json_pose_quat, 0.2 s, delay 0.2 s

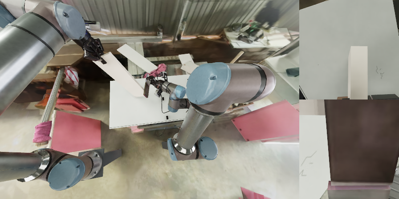R 539 -111 140, 70 53 -47, 17 52 84, 60. L 514 160 389, -14 -43 -89, 95 -30 0, 16. Camera 73 4 781, 41 -13 -90, -15 -99 8
{"right": {"position": [0.539, -0.111, 0.140], "rotation": [0.299, 0.258, 0.819, 0.417], "gripper": 0.060}, "left": {"position": [0.514, 0.160, 0.389], "rotation": [0.138, 0.784, 0.575, -0.189], "gripper": 0.016}}

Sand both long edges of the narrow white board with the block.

{"right": {"position": [0.533, -0.116, 0.128], "rotation": [0.308, 0.264, 0.816, 0.411], "gripper": 0.021}, "left": {"position": [0.514, 0.160, 0.390], "gripper": 0.000}}
